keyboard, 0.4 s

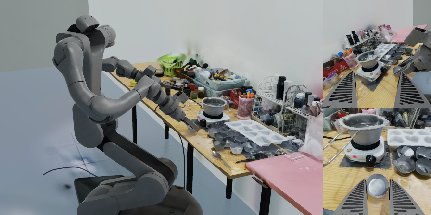R 161 769 1813, 62 71 34, 48 0 -88, 63. L 75 641 1950, 87 37 -34, -44 26 -86, 119. Camera 799, 0 34 94, 100 0 0

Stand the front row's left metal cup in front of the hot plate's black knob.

R> x4 L> x1
